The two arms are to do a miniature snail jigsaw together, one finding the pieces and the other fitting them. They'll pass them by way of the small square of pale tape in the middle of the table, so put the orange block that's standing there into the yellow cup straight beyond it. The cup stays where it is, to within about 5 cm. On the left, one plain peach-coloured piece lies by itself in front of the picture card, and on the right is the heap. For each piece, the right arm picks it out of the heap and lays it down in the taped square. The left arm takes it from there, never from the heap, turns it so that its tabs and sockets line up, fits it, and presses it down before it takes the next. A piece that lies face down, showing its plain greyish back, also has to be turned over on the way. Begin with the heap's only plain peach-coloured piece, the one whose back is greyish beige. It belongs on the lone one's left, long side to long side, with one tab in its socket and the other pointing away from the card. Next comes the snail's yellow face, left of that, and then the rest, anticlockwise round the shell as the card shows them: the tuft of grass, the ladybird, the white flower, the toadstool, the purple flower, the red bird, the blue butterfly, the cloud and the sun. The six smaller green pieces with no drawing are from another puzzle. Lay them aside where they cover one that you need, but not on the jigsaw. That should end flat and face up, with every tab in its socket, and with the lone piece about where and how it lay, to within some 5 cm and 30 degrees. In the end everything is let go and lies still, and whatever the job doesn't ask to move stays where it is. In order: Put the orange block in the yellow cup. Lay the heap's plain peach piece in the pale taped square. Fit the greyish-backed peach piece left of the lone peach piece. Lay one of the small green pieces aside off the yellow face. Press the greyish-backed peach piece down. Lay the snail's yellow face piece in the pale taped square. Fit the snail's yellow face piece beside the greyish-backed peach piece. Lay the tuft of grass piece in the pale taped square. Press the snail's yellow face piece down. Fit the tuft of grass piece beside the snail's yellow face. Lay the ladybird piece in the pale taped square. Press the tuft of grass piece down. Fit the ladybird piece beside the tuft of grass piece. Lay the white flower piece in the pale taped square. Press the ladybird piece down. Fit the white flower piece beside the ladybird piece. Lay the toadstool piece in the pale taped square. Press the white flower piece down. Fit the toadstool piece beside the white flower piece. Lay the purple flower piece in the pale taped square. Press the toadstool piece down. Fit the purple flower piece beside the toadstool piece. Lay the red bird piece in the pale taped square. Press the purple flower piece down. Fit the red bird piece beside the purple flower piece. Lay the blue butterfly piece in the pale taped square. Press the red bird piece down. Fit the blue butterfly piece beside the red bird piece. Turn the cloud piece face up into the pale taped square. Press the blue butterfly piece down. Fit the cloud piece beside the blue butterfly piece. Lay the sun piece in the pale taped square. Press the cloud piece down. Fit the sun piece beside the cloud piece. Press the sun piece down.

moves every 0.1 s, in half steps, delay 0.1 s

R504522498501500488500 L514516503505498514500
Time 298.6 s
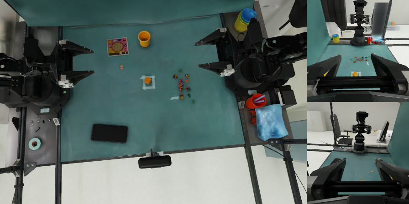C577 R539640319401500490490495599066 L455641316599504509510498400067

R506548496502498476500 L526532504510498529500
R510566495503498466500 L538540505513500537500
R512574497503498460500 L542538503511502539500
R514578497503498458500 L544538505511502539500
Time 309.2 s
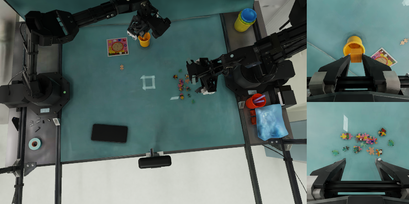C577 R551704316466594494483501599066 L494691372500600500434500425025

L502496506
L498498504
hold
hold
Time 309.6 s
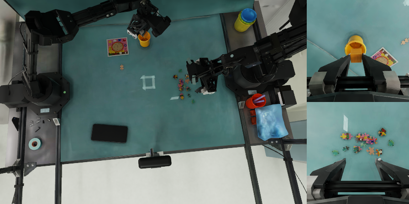C577 R551704316466594494483501599066 L494691373501600500435500424025

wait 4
L500518504
L499536510
L497550508
L494554506
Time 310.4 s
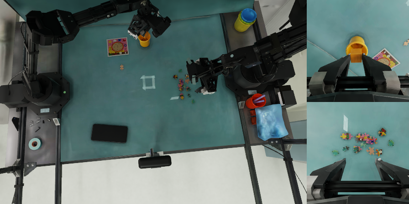C577 R551704316466594494483501599066 L495694374501600500435501424025

L494544502
L494536500
L494522500
L496514500
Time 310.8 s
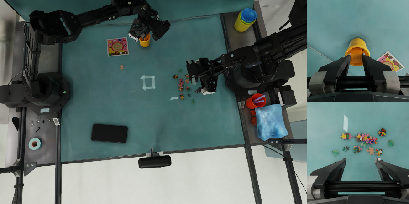C577 R551704316466594494483501599066 L495699374501600500435501424025

L496508500
L494510500
L494506500
L494508500
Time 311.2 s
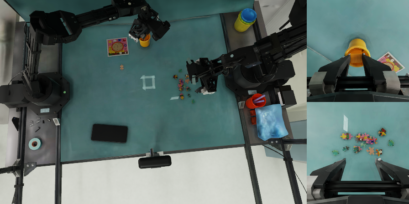C577 R551704316466594494483501599066 L494700374501600500435501424025

L496508500
L498504500
hold
hold
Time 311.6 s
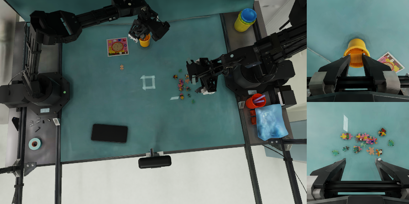C577 R551704316466594494483501599066 L494701374501600500435500424025

hold
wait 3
L500500500500500500514
hold
hold
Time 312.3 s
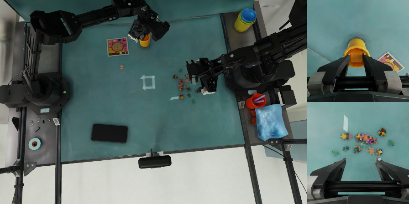C577 R551704316466594494483501599066 L494701374501600500435500424032

L500500500500500500492
L500500498500500500492
L500500500500500500494
hold
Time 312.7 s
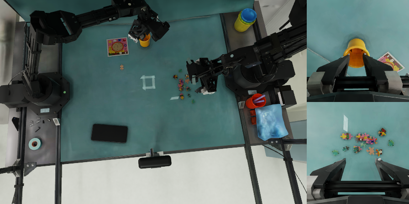C577 R551704316466594494483501599066 L494701374500600500435500424028

hold
hold
R496502504506486496464 L502490500
R493506510513474491464 L502478500
R491508511515466485478 L487462491
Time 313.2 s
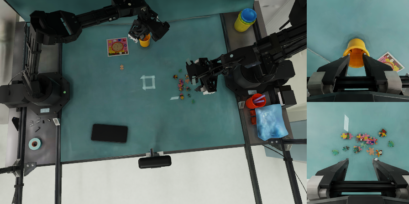C577 R551704316468594494478499597044 L494701374500600500435500424028

R491510515515466483500 L477446482
R491508515513466483500 L460450471504488494500
R491508515511466483500 L447464462507476488500
R491508515509464483500 L434486451507460483500
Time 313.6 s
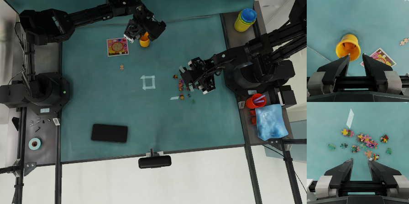C577 R549706318477597497455493589031 L488697371500600500438500421028

R491508517509464485500 L424498444508448479500
R493510515507466485500 L417510435508440475500
R491508513507466485500 L413518431506438472500
R493510514505464482500 L411522427502440470500
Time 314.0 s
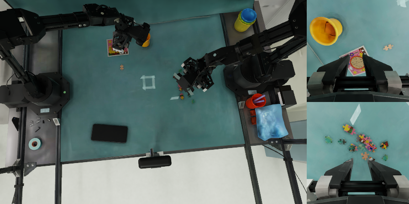C577 R547707320487599498435493575031 L473698362511599505469509405028

R491508513505464482500 L409528427500440468500
R491510515503470484500 L409532429496440468500
R491512515503472486500 L409534429494442469500
R495514516501486490500 L421532436492448473500
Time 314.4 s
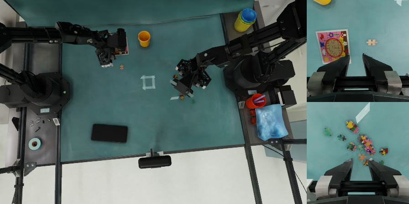C577 R545709321497600499419498559031 L456703350526596512511510401028

R495516512500496494500 L430528445492456475500
R497512508 L447522458493470481500
R500504506 L458520467495478488500
R502500504 L479514480496488494500
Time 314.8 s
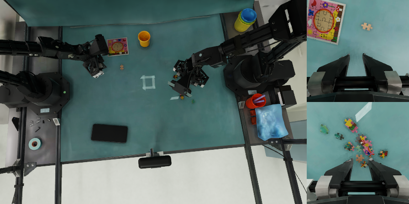C577 R544711323500600500416500555031 L445706342536592516537502407028

R502500504 L491510487
R502500504 L497510492
R502500504 L498508494
R500500504 L498508494
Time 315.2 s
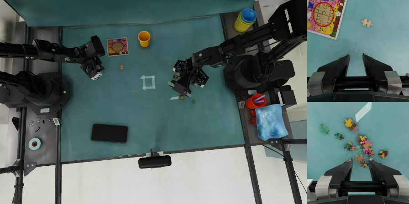C577 R544711323500600500417500555031 L443707341538591517540501408028

L499510492
L498508494
L498508498
L498504498
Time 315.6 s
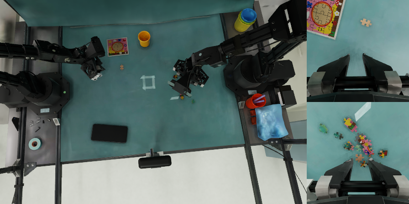C577 R544711323500600500417500555031 L443708340538591517540500408028

hold
hold
hold
R496506500500500504500
R490512499499500510500
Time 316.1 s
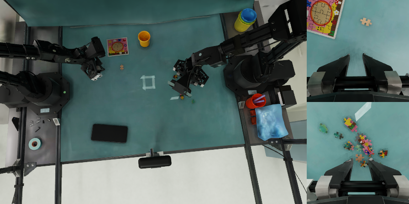C577 R544711323500600500417500555031 L443708340538591517540500408028

R496514500500500506500
R508516501
R514514501500502496500
R516514501500502494500
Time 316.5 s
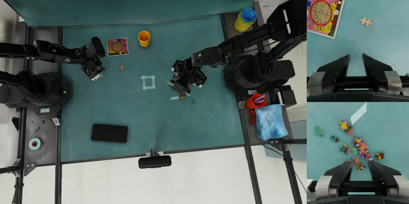C577 R542713323496600500417497555031 L443708340537591516540500408028

R516514501500502494500
R516512501
R518514501501500492500
R520518502501500492500
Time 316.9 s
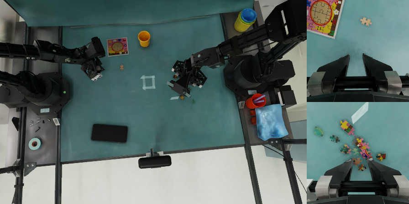C577 R543714323498600500416499555031 L443708340537591516540500408028

R516516501500502494500
R512510499
R510506499
R512506499
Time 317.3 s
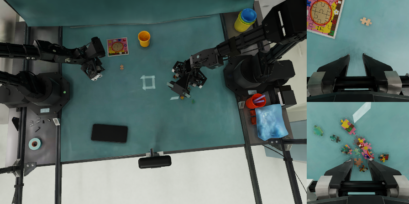C577 R543715323500600500416500555031 L443708340537591516540500408028

R512504501
R512506499
R510504499
R508504501
R510504499
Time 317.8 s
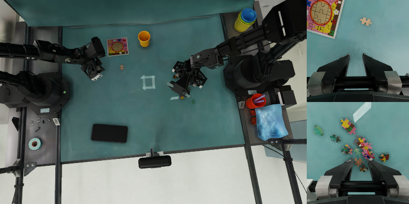C577 R544716323500600500417500555031 L443708340537591516540500408028

R508504501
R510504499
R508504501
R508504501
R508504501
R508504499
R508504501
R508504501500500498485
R508504499500500496485
R506502500500500498492
R508504501
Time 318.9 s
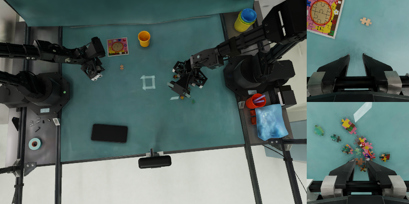C577 R544716323500600500417500555020 L443708340537591516540500408028

R506504500
R506504500
R502494500500500502500
R496486500500500506500
R490478499499500508500
R486470499499500512500
R498466500499500510500
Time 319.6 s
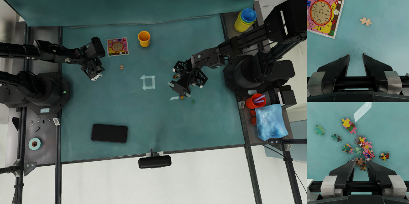C577 R544714323498600500417499555020 L443708340537591516540500408028

R510464501500500506500
R510474501
R504484500
R500492500
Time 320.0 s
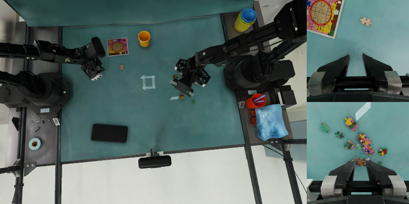C577 R545710323496600499417497555020 L443708340537591516540500408028

R498492500
R496492500
R498494500
R498496500
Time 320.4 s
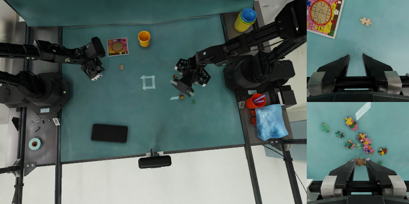C577 R545709323495600499417497555020 L443708340537591516540500408028

hold
hold
hold
R482498501500518500500
R464498499498536500500
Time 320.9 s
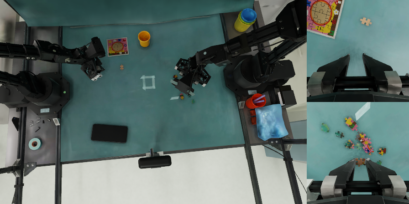C577 R545709323495600499418496557020 L443708340537591516540500408028

R436496495498558498500
R418496494496572498500
R410496493496582498500
R406496493498586498500
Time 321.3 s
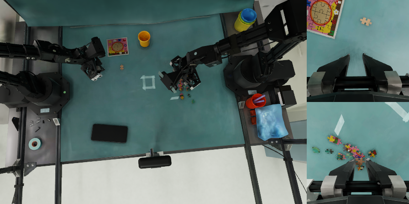C577 R533709322497600500451499587020 L443708340537591516540500408028

R402494493498588498500
R400494492498586500500
R400494492498586500500
R400490492498586500500
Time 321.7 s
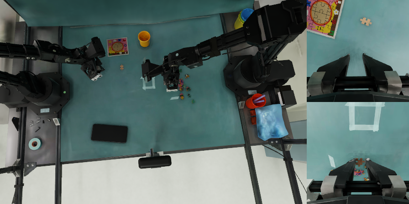C577 R520709321499600500499500600020 L443708340537591516540500408028

R408490491500576500500
R416490492500568502500
R432492493500552502500
R442490492500542502500
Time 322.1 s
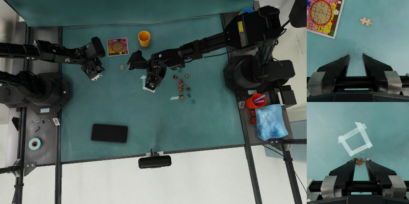C577 R505708321501600500550500587020 L443708340537591516540500408028

R462490493500522502500
R476490496500508502500
R484488495
R486488495
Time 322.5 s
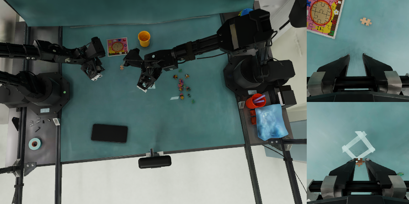C577 R502708320502600500558499582020 L443708340537591516540500408028

R488492497
R488492497
R488492497
R494496496
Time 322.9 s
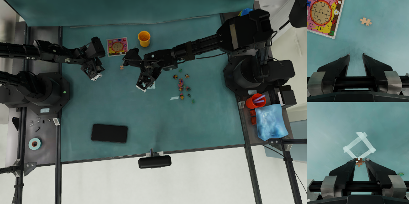C577 R501707320501600500558500581020 L443708340537591516540500408028

R496496498
hold
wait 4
R493510508500500502500
R483518515
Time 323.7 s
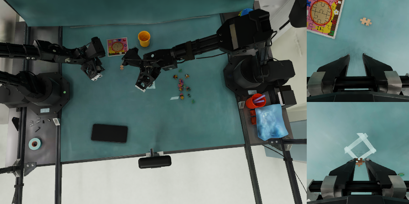C577 R500707320500600500558500581020 L443708340537591516540500408028

R481524519500500504500
R485524519
R491520517
R493516514
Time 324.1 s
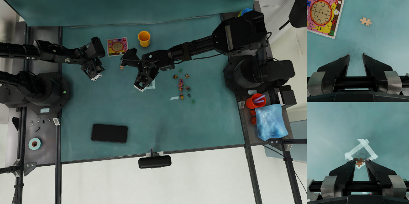C577 R498711322499600500558501581020 L443708340537591516540500408028

R497514508
R500508506
R501508508
R503510508
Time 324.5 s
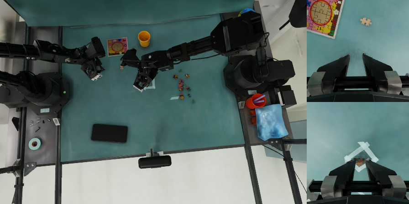C577 R497713322498600500558502581020 L443708340537591516540500408028

R505512508500500496500
R507512509
R507510509
R506510506
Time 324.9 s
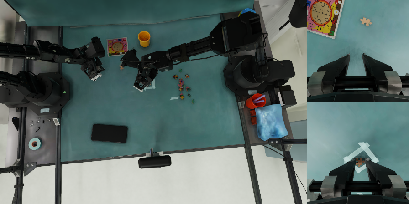C577 R497714322499600500558501581020 L443708340537591516540500408028

R506508506
R505506508
R506506506
R506506506
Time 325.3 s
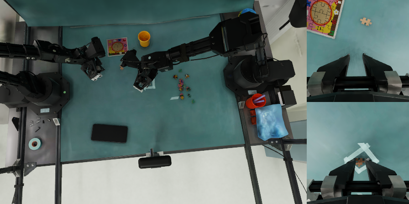C577 R497714322498600500558501581020 L443708340537591516540500408028

R505506508
R508506507
R506502506
R506504504
R504502502
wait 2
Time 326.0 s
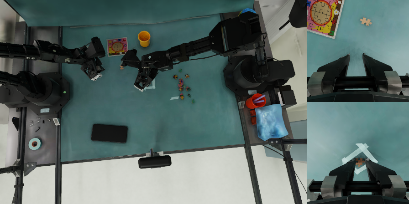C577 R498715323499600500558501581020 L443708340537591516540500408028

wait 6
R500500500500500498510
R500498500500500498510
R498498500500500500506
hold
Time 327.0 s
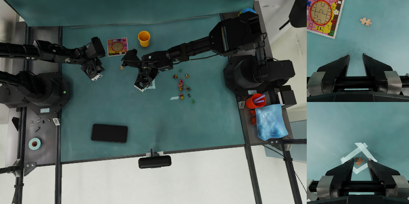C577 R498715323500600500558500581028 L443708340537591516540500408028

hold
R496498500
R494492500
R492484501500500504500
R490476499500500506500
R490470499499500508500
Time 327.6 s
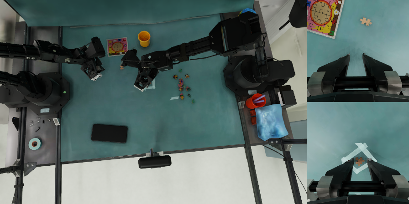C577 R498715323500600500558500581029 L443708340537591516540500408028

R496466500499500508500
R504466498499500508500
R533472494500496504500
R555482492
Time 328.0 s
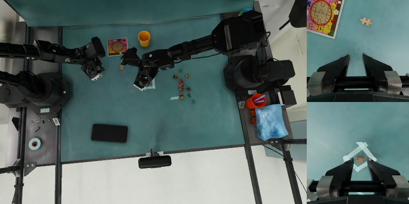C577 R499712323497600500558502582029 L443708340537591516540500408028

R583486484500492500494 L521490494494496504512
R604486478500488500494 L541478487490494505512
R616490473500484500500 L576474478485490511500
R619490471500484500500 L599478469481486515495
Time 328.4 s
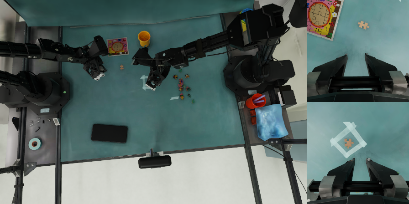C577 R512710322498600500555502584023 L447706338534593513544497410039

R621492471500484500500 L611484464481482519495
R622494475500482498500 L615486465481478519500
R626500476500480498500 L615490465485476519500
R624500475500480498500 L613494466486472521500
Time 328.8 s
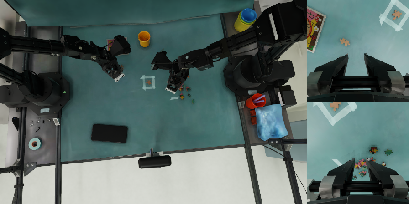C577 R532709318498600499547501588023 L466704332522597505557491418035

R610502478500480496500 L613494464488472521500
R600504480500482496500 L611496466491470519500
R575504486500486496500 L603498470495470518500
R561506489500488496500 L598500471497472518500
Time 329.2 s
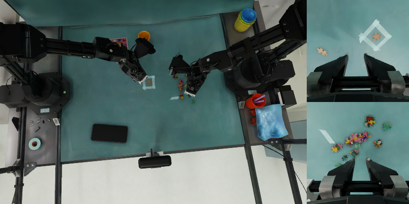C577 R549708315498600499538501593023 L485704326508600500573494432035

R539506493500492496500 L578506478499480512500
R525508494500496496500 L560508482499488508500
R516508497 L539518491500494502500
R512508497 L522526496
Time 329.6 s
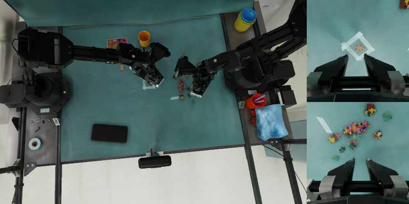C577 R554708315498600499534501594023 L497709322498600499581501441035

R514508497 L514516499
R514508497 L510500499
R510506497 L510486499
R506504496 L510484499
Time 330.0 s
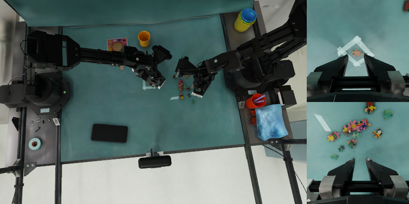C577 R555708315499600499534501594023 L498713322498600499581501441035

R504504498 L510484497
L508484499
L506488498
L504488498
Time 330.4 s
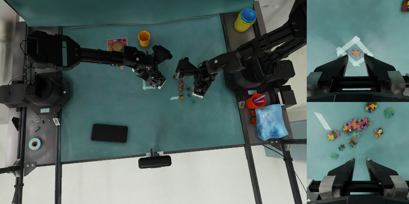C577 R555708314499600499533501594023 L498712322498600499581501441035

L504488500
L506488500
L504490502
L502492500
L502492500
L500496500
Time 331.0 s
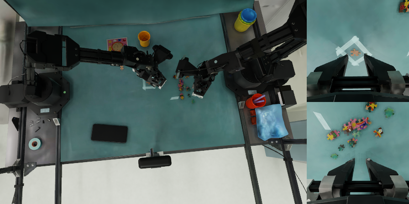C577 R556709314500600499533501594023 L499711322499600499581500441035

hold
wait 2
L500506502500500498500
L500516502500500496500
L496518502
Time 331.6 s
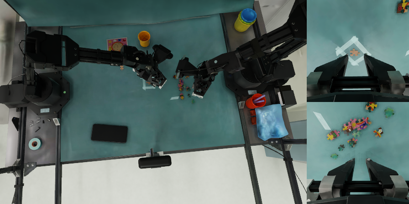C577 R556709314500600499533501594023 L499711322501600500581499441035

L494514502
L492512501500498502500
L490516499
L490516501
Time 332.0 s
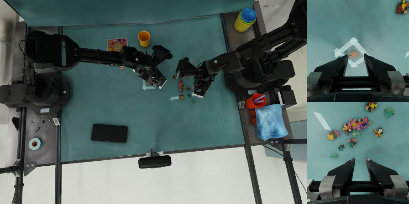C577 R556709314500600499533501594023 L500712322503600500581498442035

L488518499500500506500
L488522501500500506500
L488526501499500508500
L488526499500500506500
L488526499500500506500
L490526499500500506500
L488526499499500508500
L488526499499500508500
L490524501500500506500
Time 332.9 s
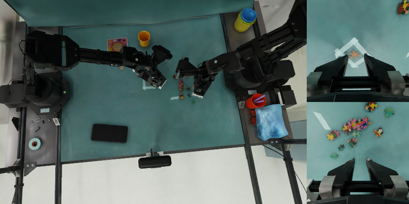C577 R556709314500600499533501594023 L499713322502600500581499442035

L492518501
L494512500
L494508500
L496504500
